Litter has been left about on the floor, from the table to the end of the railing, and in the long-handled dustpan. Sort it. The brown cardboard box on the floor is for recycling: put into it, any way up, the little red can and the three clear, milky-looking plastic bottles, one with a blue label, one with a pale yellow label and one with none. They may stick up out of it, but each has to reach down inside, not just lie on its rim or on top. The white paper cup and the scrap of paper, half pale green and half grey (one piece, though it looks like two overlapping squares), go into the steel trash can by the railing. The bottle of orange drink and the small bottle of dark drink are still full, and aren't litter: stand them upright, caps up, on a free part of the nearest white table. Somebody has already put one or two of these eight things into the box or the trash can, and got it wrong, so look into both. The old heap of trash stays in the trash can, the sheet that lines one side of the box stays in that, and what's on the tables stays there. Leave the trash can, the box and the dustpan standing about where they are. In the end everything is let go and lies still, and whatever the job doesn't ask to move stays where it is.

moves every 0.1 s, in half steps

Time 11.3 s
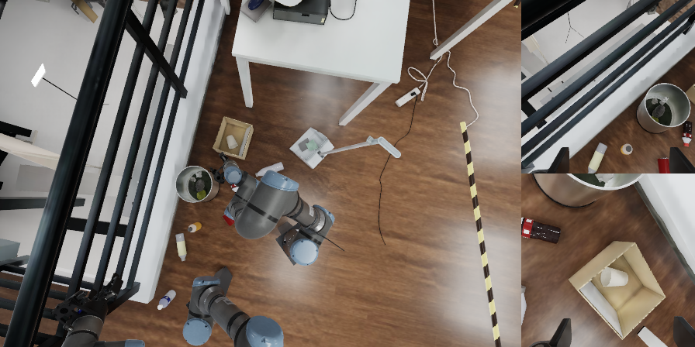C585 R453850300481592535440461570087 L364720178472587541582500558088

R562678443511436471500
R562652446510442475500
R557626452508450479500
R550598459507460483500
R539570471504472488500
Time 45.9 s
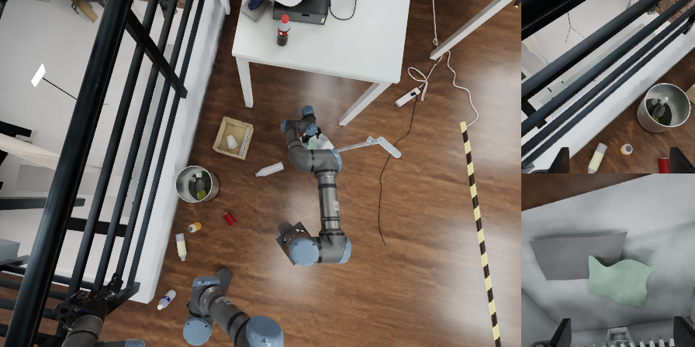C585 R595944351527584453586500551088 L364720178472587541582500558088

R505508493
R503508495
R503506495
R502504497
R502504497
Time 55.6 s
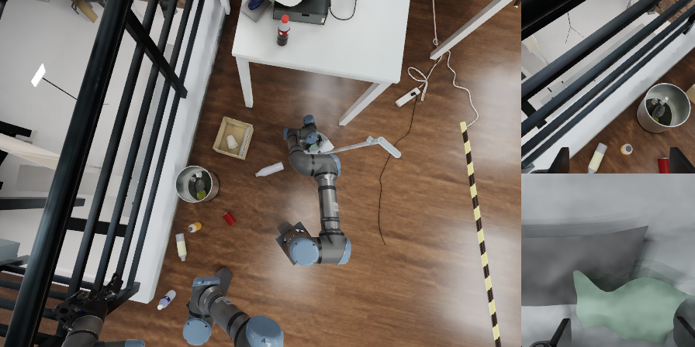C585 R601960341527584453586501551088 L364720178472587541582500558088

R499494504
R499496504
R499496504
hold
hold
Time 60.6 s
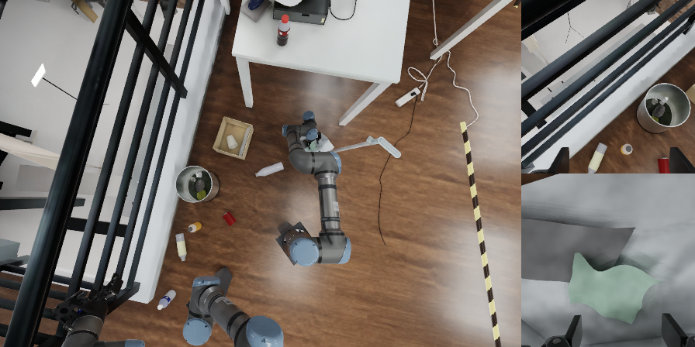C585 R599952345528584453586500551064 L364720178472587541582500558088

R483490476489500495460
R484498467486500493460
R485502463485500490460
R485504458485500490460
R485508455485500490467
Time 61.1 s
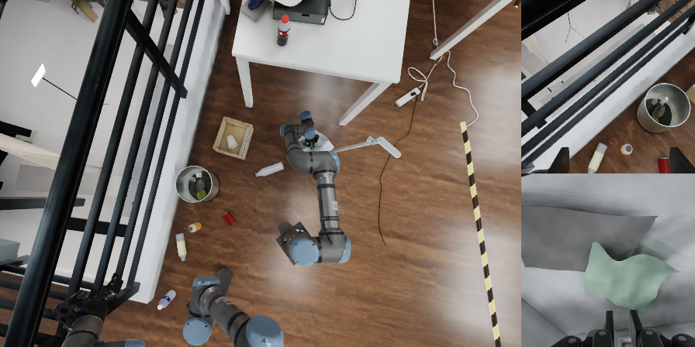C585 R597951342531580448586500551013 L364720178472587541582500558088

R486510454484500491483
R492518458487500494492
R499526460491500496493
R505530465495500497500
R508534467
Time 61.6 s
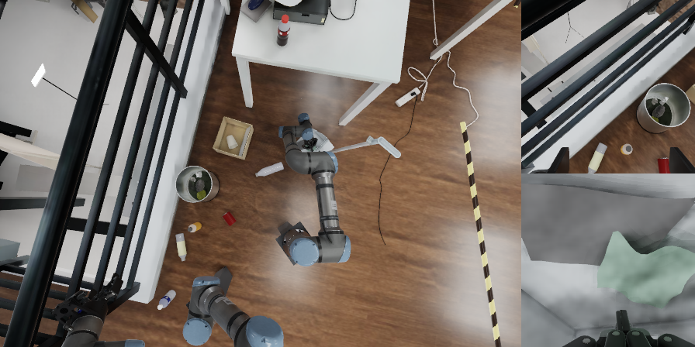C585 R596953336533576444586500551000 L364720178472587541582500558088

R511532471
R511532471
R505524486502500501500
R497518501503500502500
R490512510507500505500
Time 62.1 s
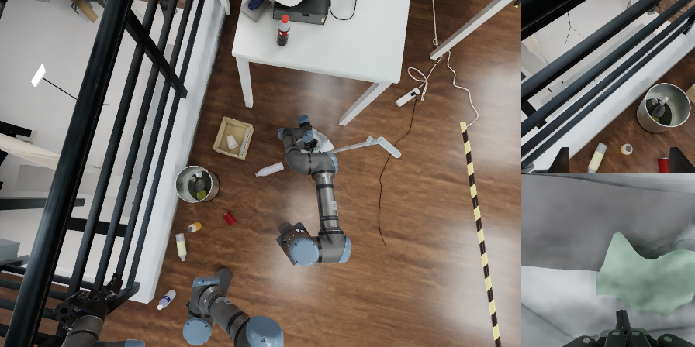C585 R597956335533576444586500551000 L364720178472587541582500558088

R486508517507500505500
R486506517507500505500
R487504518507500505500
R486502520507500505500
R488500521507500505500
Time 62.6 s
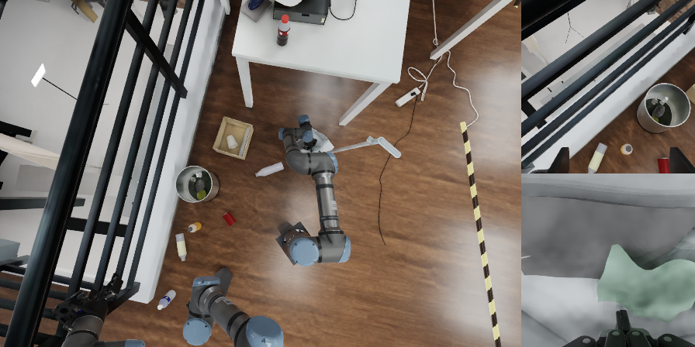C585 R595957337531579447586500551000 L364720178472587541582500558088

R488500521507500505500
R488500521507500505500
R486500520507500505500
R487500518505500503500
R489500516
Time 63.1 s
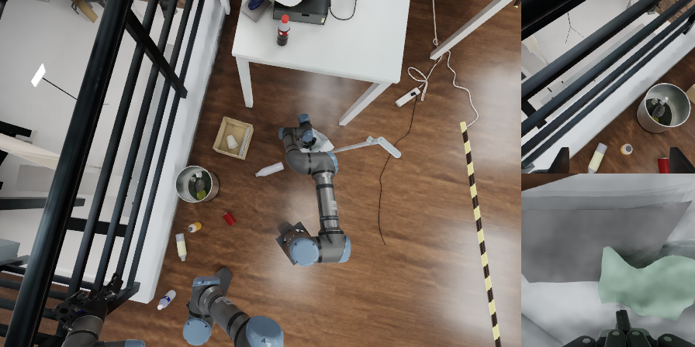C585 R594957340530581450586500551000 L364720178472587541582500558088

R490500515503500502500
R490500515503500502500
R490502510503500502500
R492502509
R493504507503500502500
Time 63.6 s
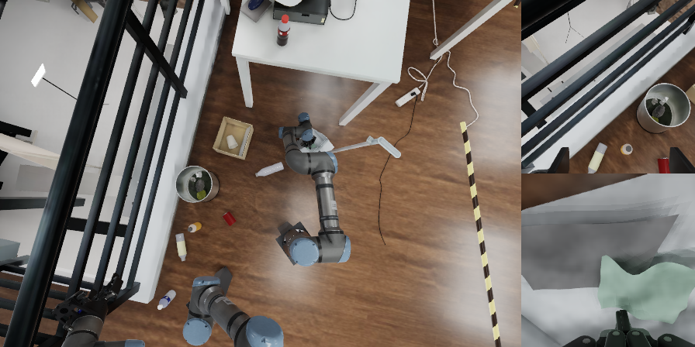C585 R593956343529582451586500551000 L364720178472587541582500558088

R493502507
R494502505
R494502505503500502500
R493502507
R494500508
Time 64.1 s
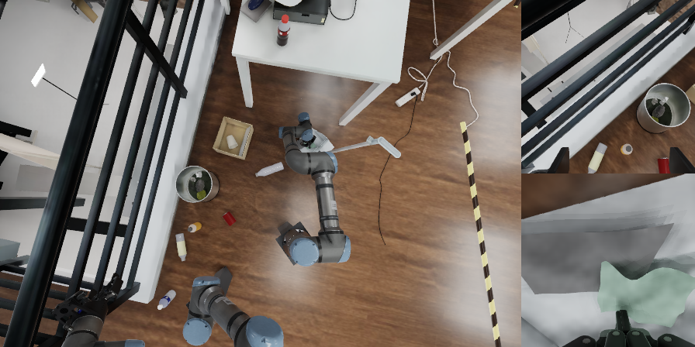C585 R592956344528583452586500551000 L364720178472587541582500558088

R494502505
R494502505502498501500
R493500507
R494502505503498502500
R494502505
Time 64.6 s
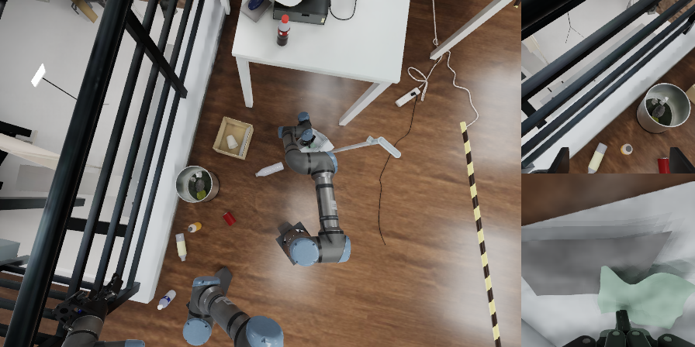C585 R592956345528584453586500552000 L364720178472587541582500558088

R495502504
R496502502
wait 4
R504488498
R512474496
R525472493
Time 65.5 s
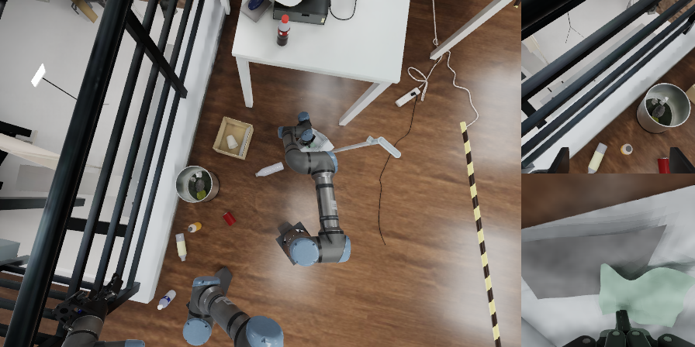C585 R591955345527585454586500552000 L364720178472587541582500558088

R537474492
R537482492
R543490491
R546494490
R543498491
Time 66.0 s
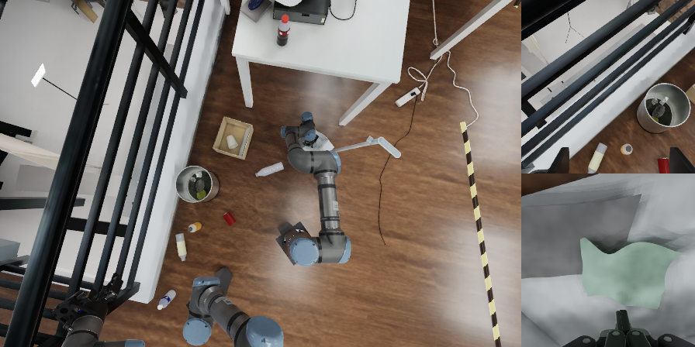C585 R597953344527585454586500552000 L364720178472587541582500558088

R535508488
R527516485
R520524485
R516530480
R514530480
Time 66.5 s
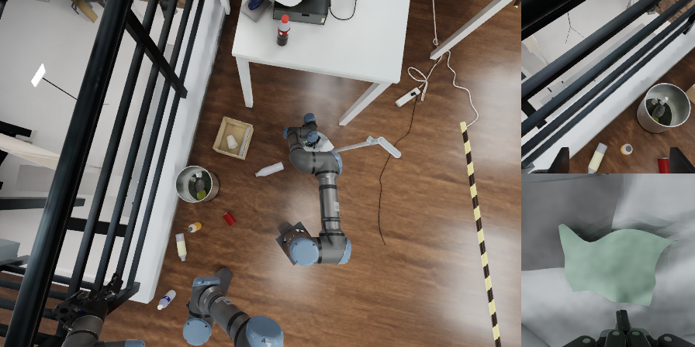C585 R600955343527585454586500552000 L364720178472587541582500558088

R511526484
R502518497
R494512508
R493508510
R488504514
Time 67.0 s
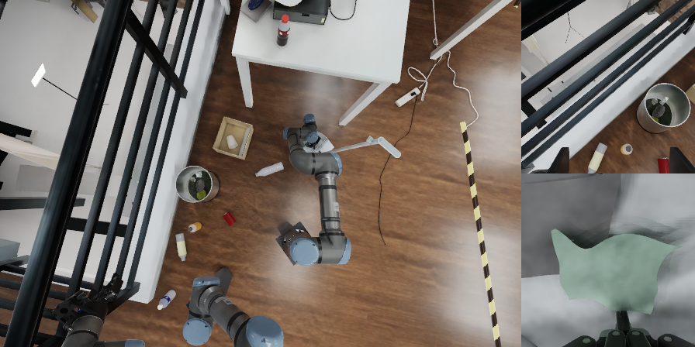C585 R601957343527585454585500552000 L364720178472587541582500558088

R484504516
R484504516
R484502516
R486502517
R487502515
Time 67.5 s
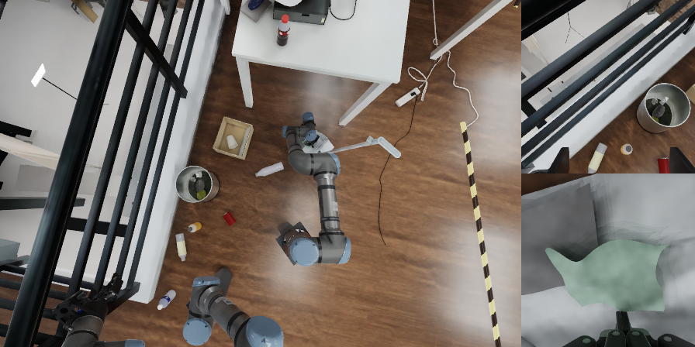C585 R598957346527585454585500552000 L364720178472587541582500558088

R488502514
R489504512
R489504509
R489504509
R490504508
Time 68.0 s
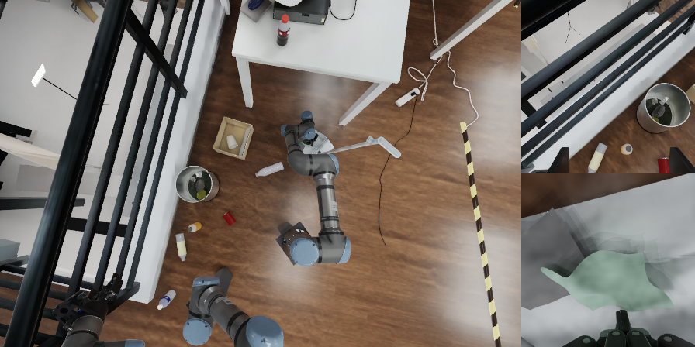C585 R596957348527585454585500552000 L364720178472587541582500558088

R493502507
R493502507
R495502504
R495504504
R495504504
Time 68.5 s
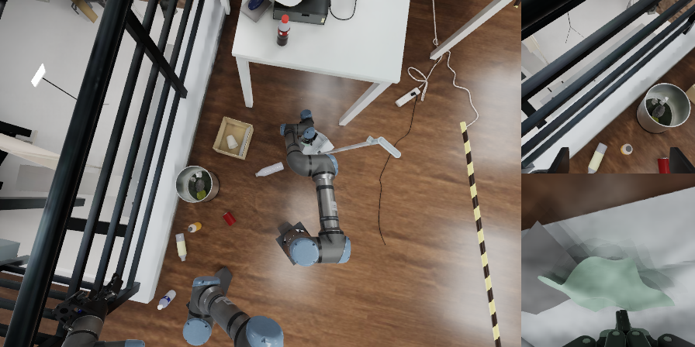C585 R595957350527585454585500552000 L364720178472587541582500558088

R496504502
R496504502
R496504502
R496504502
R496502502
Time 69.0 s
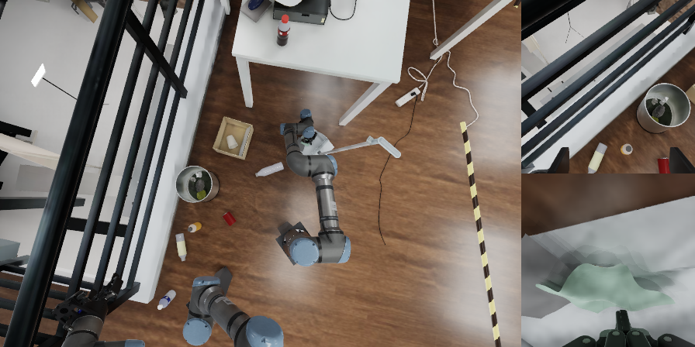C585 R595957351527585454585500552000 L364720178472587541582500558088

R496502502
R496502502
R496504502
R496504502
R497504501
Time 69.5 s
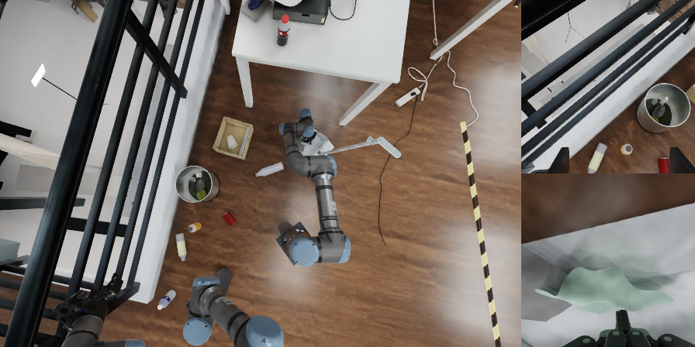C585 R594957352527585454585500552000 L364720178472587541582500558088

R498504499
R499504497
R499504497
R501504496
R499502497
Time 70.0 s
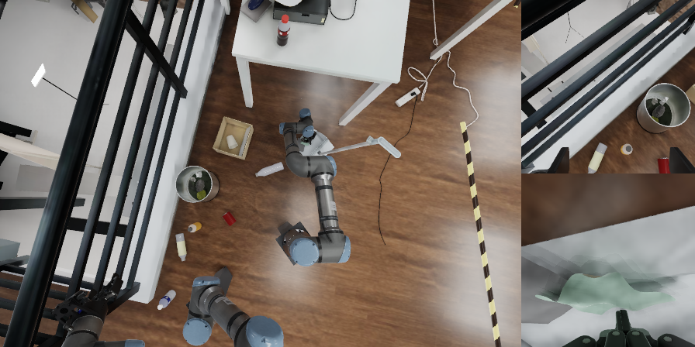C585 R594957352528585454586500552000 L364720178472587541582500558088

hold
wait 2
R500474500504506501500
R502448501508510498500
R497434508520520499540
R495426518530530499540
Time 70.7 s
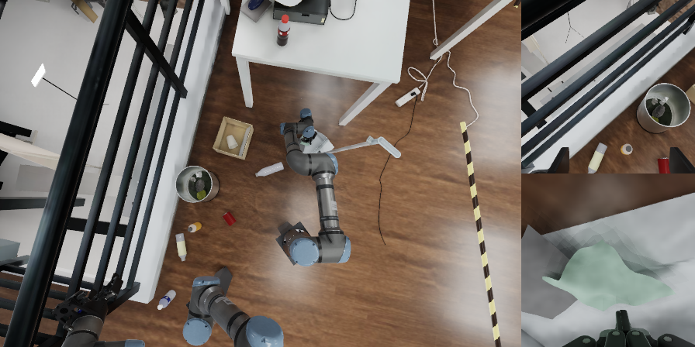C585 R593953351526586456588498548000 L364720178472587541582500558088

R492434521537538499540
R490444525540544499540
R488450528542548500540
R487454530543550501540
R487456530542552502540
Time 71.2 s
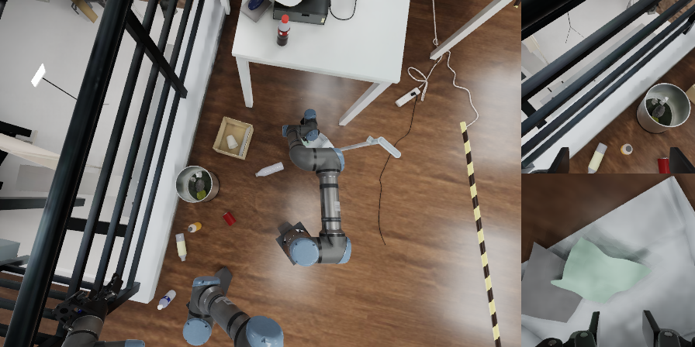C585 R592946354518593469596490526048 L364720178472587541582500558088

R487456530543552505540
R487456530540554509533
R486456531539554510517
R486458531538554512508
R486458531537554513507
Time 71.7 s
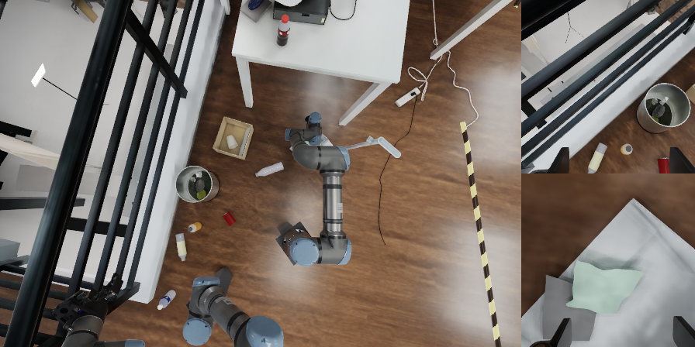C585 R589940358508599485600492497087 L364720178472587541582500558088

R486460527534550514500
R487462525530546513500
R492470519522534510500
R495478514515522506500
R498484510508512503500
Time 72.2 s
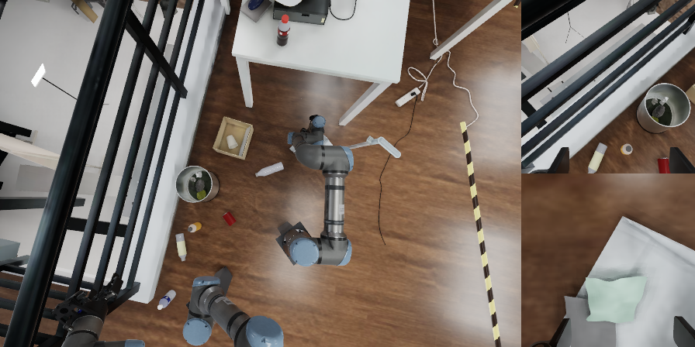C585 R587936361500600498597499475088 L364720178472587541582500558088

R500490507504506501500
R501492506
R501494506
R501494506
R502496504
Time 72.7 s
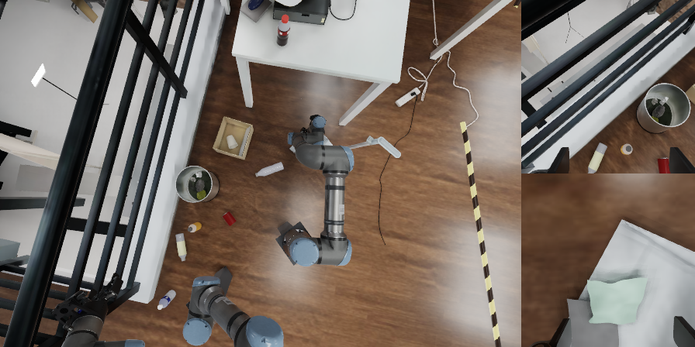C585 R587935362500600499596500473088 L364720178472587541582500558088

hold
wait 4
R501512503
R502524508
R502534511
R503538507
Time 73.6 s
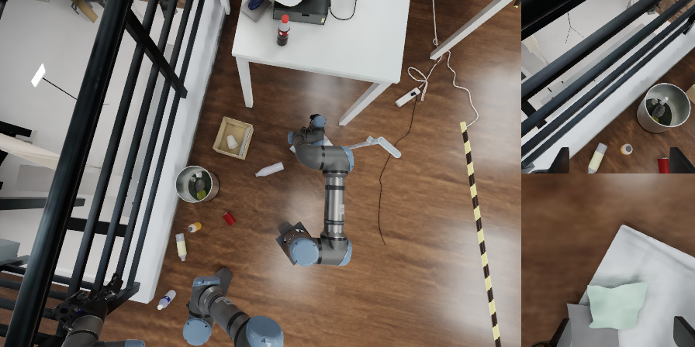C585 R588936363500600500596500474088 L364720178472587541582500558088

R501542506
R502546504
R502550504
R502544501
R500546500
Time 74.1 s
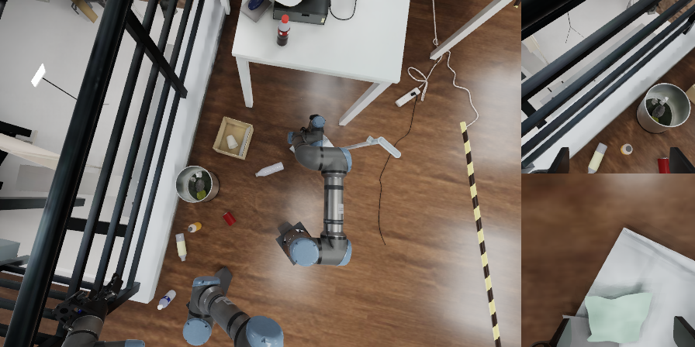C585 R588942365500600500596500474088 L364720178472587541582500558088

R501546498
R499548497
R501546496
R501544496
R501542496
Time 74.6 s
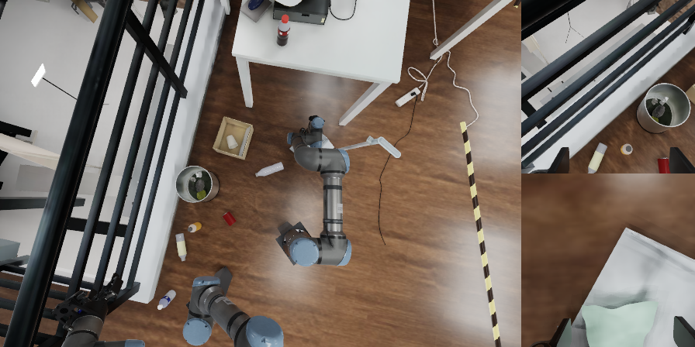C585 R588948365500600500596500474088 L364720178472587541582500558088

R501540496
R499536494
R499534494
R499530494
R499528494
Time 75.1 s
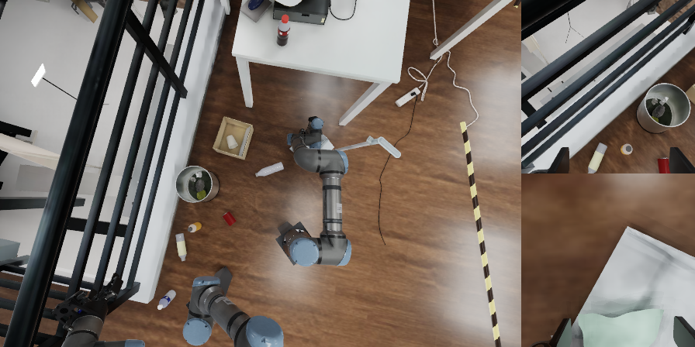C585 R588953365500600500596500474088 L364720178472587541582500558088

R499526494
R499524494
R499524494
R499522494
R499520497
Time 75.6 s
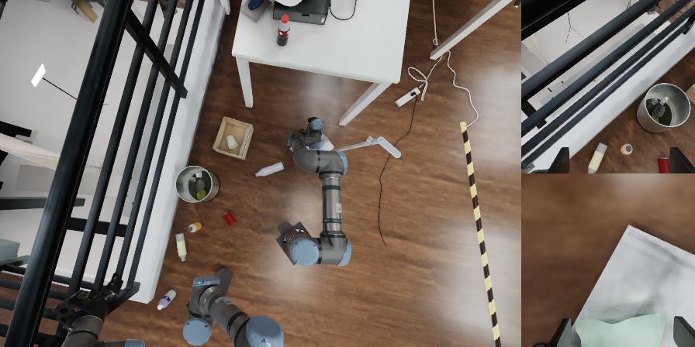C585 R588956365500600500596500474088 L364720178472587541582500558088

R499518497
R499518497
R499516494
R499516494
R499514494
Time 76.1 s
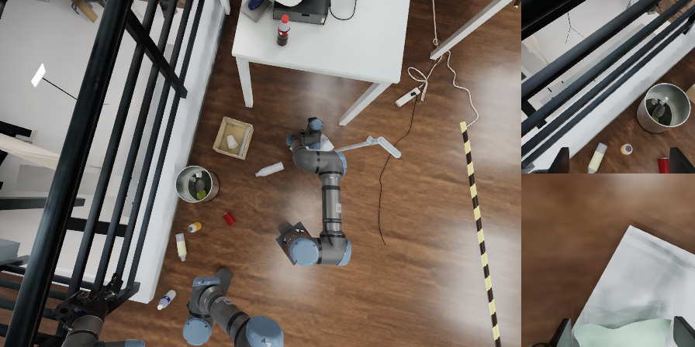C585 R588957365500600500596500474087 L364720178472587541582500558088

R499514494
R499514494
R499514494
R499514494
R499514494
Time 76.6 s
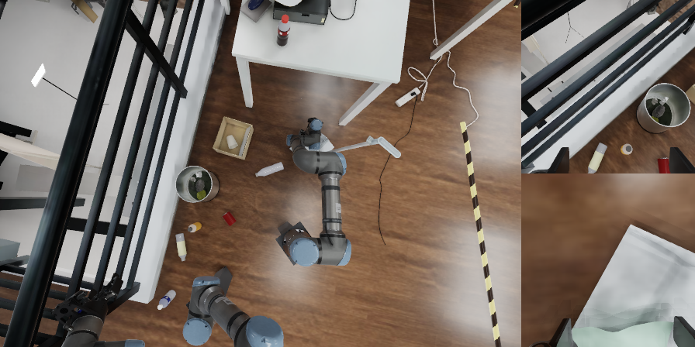C585 R588959365500600500596500474087 L364720178472587541582500558088

R499514494
R499514494
R499512494
R499510494500502500460
R499508494500502500460
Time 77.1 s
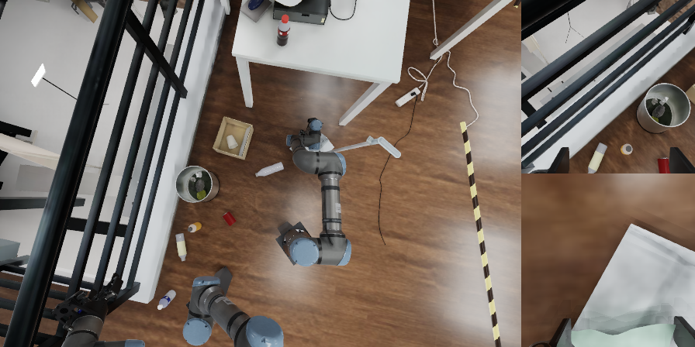C585 R588960365500600500596500474087 L364720178472587541582500558088

R499508497500502500460
R499506497
R499504497500500500460
R499504497499500502460
R499502497499500502460
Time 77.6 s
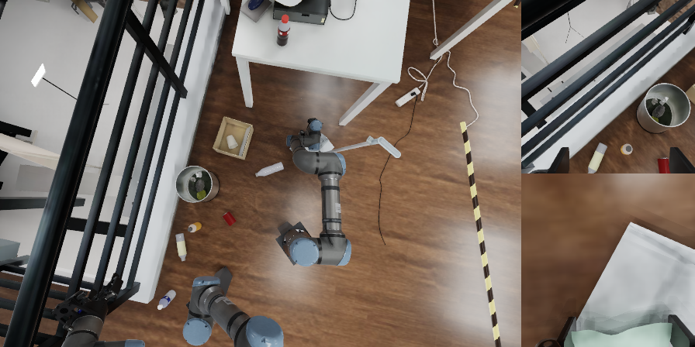C585 R588960365500600500596500473080 L364720178472587541582500558088

hold
hold
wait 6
R500466500
R500432500
R494384498
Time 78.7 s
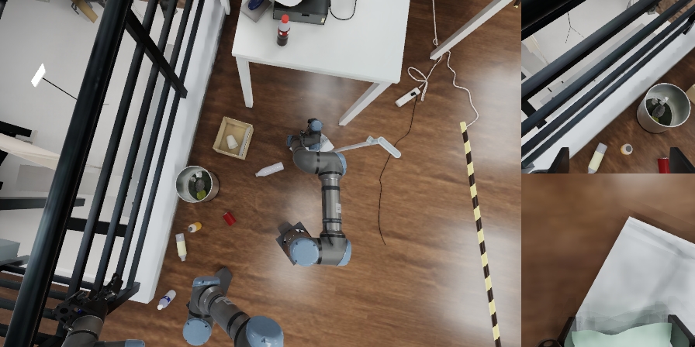C585 R588958364499600499596500473080 L364720178472587541582500558088

R489346502
R465328490
R467362492
R448362483
R425370472
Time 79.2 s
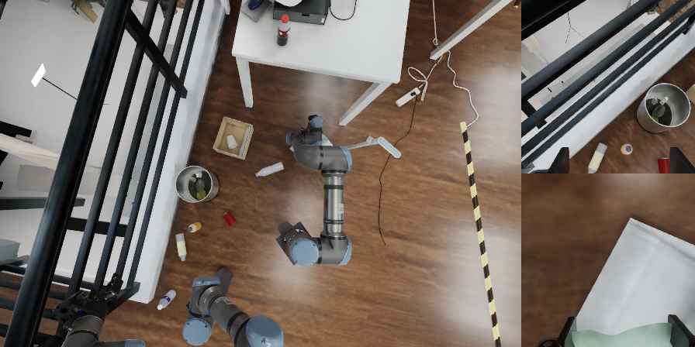C585 R584937362499600499596500473080 L364720178472587541582500558088

R403368462
R381368451
R401400460
R393402455
R387404453
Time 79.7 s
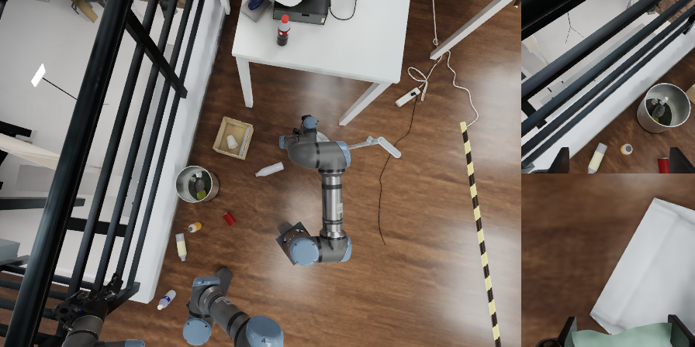C585 R569920356500600499596500473080 L364720178472587541582500558088

R371396447
R360388442
R390412455
R387410453
R383408451
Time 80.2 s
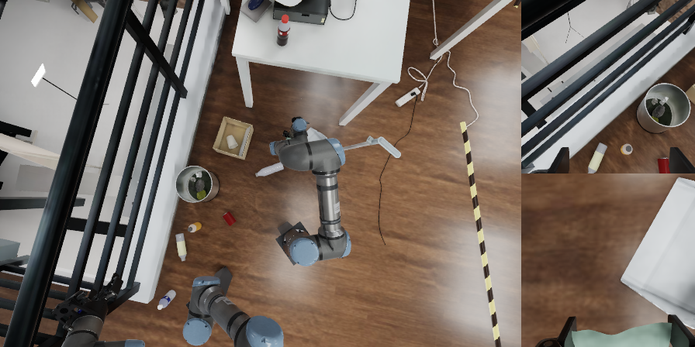C585 R551906348500600499596500473080 L364720178472587541582500558088

R371398447
R360390442
R390412455
R387410453
R383408451
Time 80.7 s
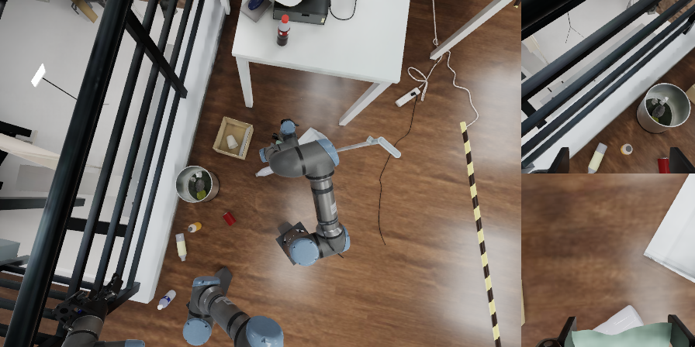C585 R533892340500600499596500473080 L364720178472587541582500558088

R371400444
R371400444
R377404446
R408428461
R438450474
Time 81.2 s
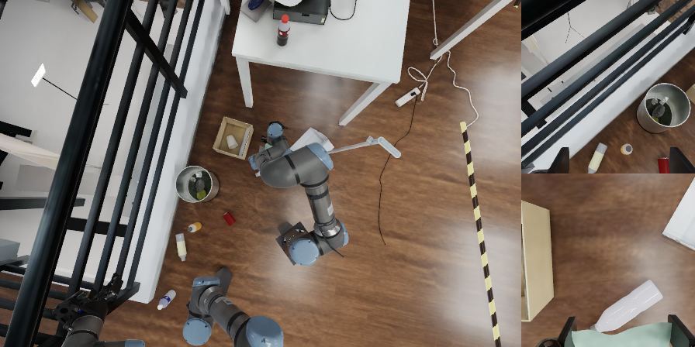C585 R515879332500600499596500473080 L364720178472587541582500558088

R466470486
R482484495
R491492499
hold
R505502503
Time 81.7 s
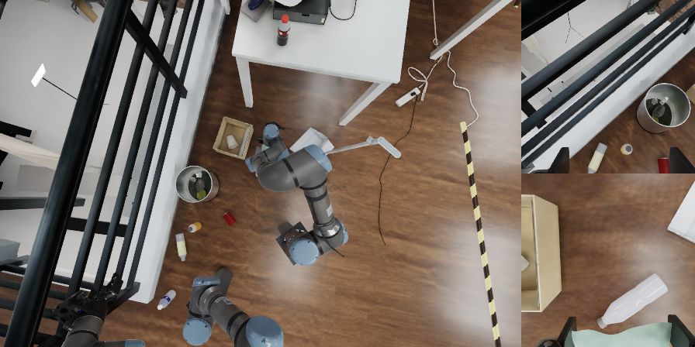C585 R511876331500600499596500473080 L364720178472587541582500558088

R508504503
R508506503
R508504503
R505504503
R502504501
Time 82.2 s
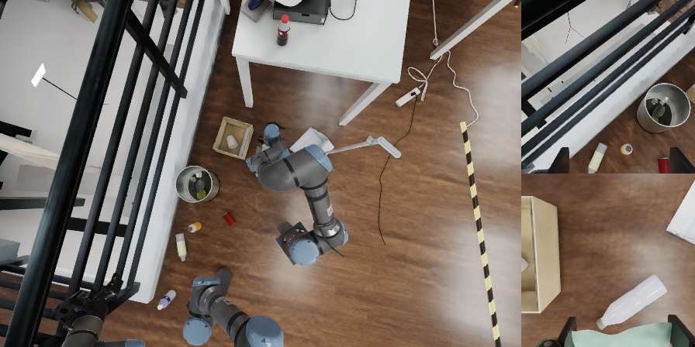C585 R512876331500600500596500473080 L364720178472587541582500558088

hold
hold
hold
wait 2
R486500500501498498490
R454500500505494493490
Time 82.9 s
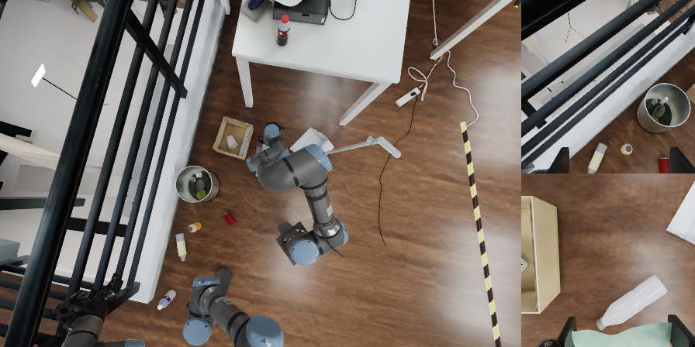C585 R511876331500600500596500473080 L364720178472587541582500558088

R403500499508490489490
R343500495513484482490
R278498482519478476490
R220496461525474474490
R268494463522478479490
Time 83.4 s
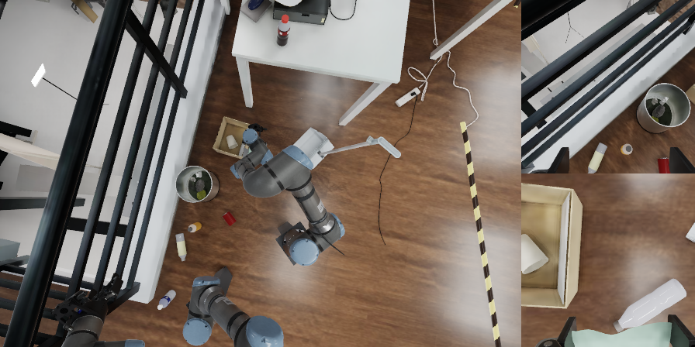C585 R486876330509599507598492481080 L364720178472587541582500558088

R233490439528474481490
R304492449521482488490
R260486421528476488490
R224480386534474490490
R272484400528478491490
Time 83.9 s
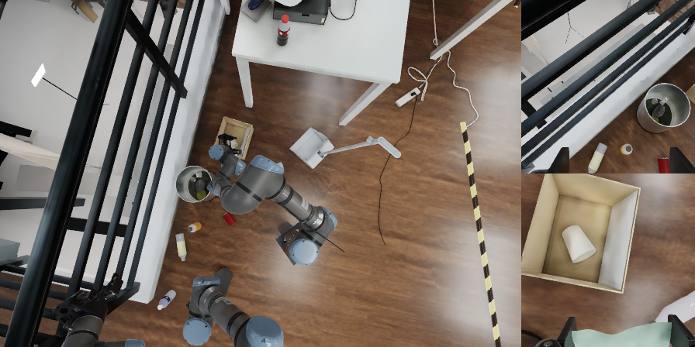C585 R450874320515596523599486492080 L364720178472587541582500558088

R242478367533474494490
R313482394525480495490
R290478364530478499490
R280474340532476503490
R325478366527480504490
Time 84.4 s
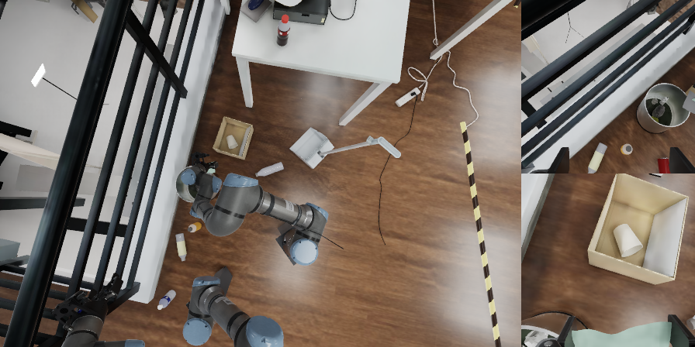C585 R417871301513591539599485501080 L364720178472587541582500558088

R326476355525480505490
R350478362523482506490
R378480384518486505490
R416486415512490504490
R449492447508494503490
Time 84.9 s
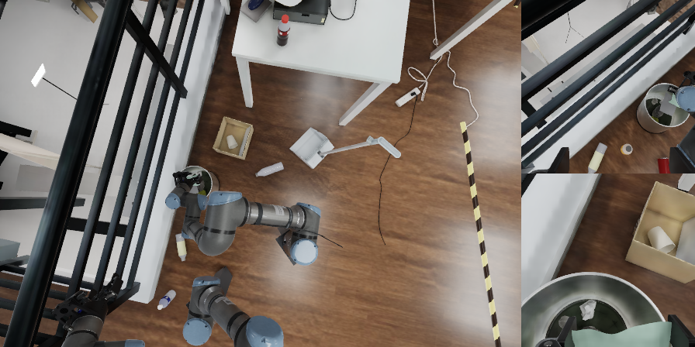C585 R396868282507586550599487508080 L364720178472587541582500558088

R473496472
R487498486
R495500494
hold
hold
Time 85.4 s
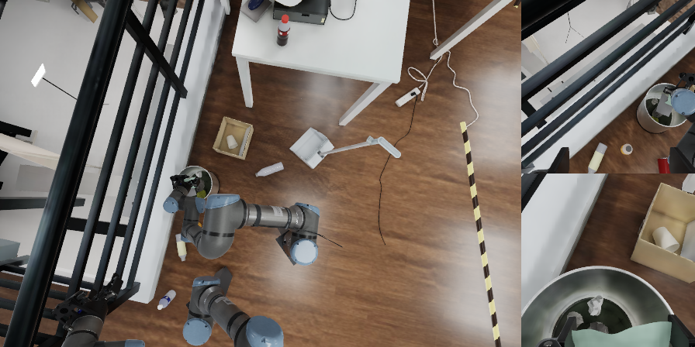C585 R393868280506586551599488509080 L364720178472587541582500558088

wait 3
R503512499
R502524497
R502534494
R502534494
R500538493
R500542493
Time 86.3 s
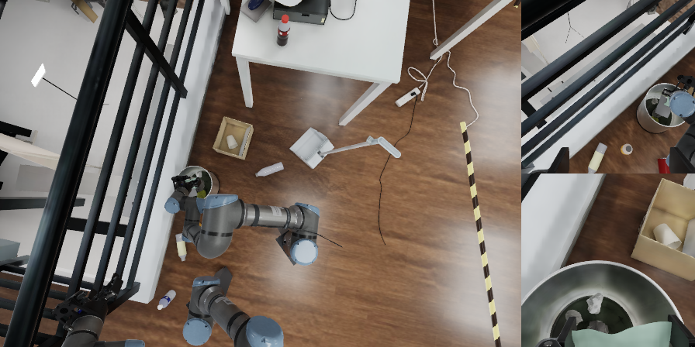C585 R393872279506586551599488509080 L364720178472587541582500558088

R500544493
R500540493
R499542494
R499542494
R499546497
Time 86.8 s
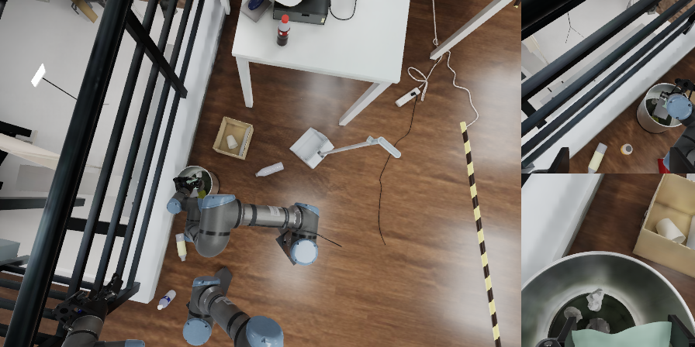C585 R393879278506586551599488509080 L364720178472587541582500558088

R499540497
R499542497
R499542497
R499546497
R498542499
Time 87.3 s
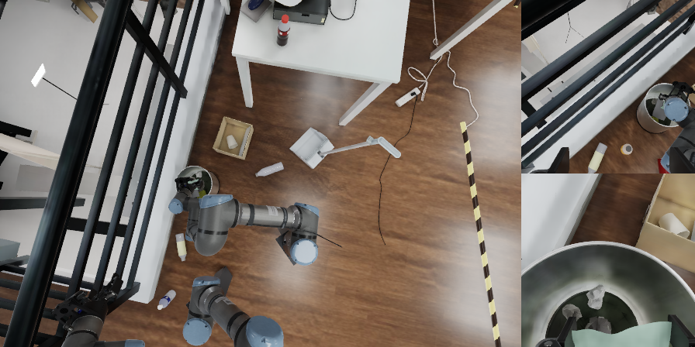C585 R394885278506586551599488509080 L364720178472587541582500558088

R500542500
R500544500
R500546500
R500540500
R500542500
